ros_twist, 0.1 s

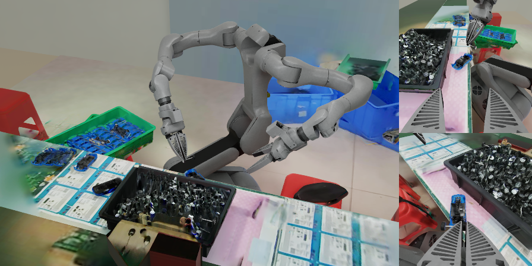R 434 218 102, -11 62 -78, 98 19 1, 6. L 205 421 163, 56 -43 -71, -61 -79 -1, 100. Camera 837 1549 1178, -28 -78 -56, -94 34 0

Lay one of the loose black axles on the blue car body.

right_twist: {linear: {x: -0.017, y: 0.088, z: -0.070}, angular: {x: 0.00, y: 0.01, z: 0.05}}
right_gripper: {position: 0.000}
left_twist: {linear: {x: 0.000, y: 0.000, z: 0.000}, angular: {x: 0.00, y: 0.00, z: 0.00}}
left_gripper: {position: 0.101}
